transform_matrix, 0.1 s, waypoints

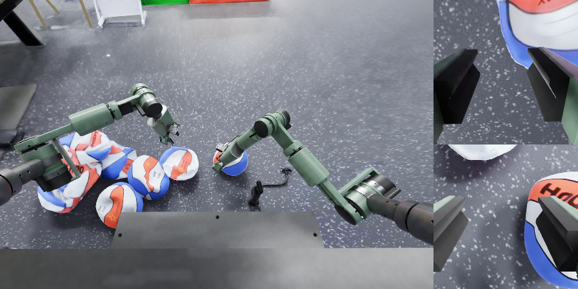R 561 -6 175, 21 38 -90, 87 -50 -1, 53. L 692 201 173, 20 -13 -97, -85 46 -24, 36. Base. Camera 107 2 927, 59 0 -81, 0 -100 0
right matrix: 0.456 0.866 0.207 0.561 0.778 -0.500 0.379 -0.006 0.432 -0.012 -0.902 0.175; gripper: 0.053
left matrix: -0.478 -0.855 0.203 0.692 -0.878 0.461 -0.128 0.201 0.016 -0.239 -0.971 0.173; gripper: 0.036
base: 0.000 0.000 0.000

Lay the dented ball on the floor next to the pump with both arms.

right matrix: 0.455 0.867 0.206 0.561 0.779 -0.499 0.379 -0.006 0.431 -0.012 -0.902 0.175
left matrix: -0.477 -0.855 0.202 0.692 -0.879 0.460 -0.129 0.201 0.017 -0.239 -0.971 0.173; gripper: 0.038
base: -0.001 0.015 -0.003
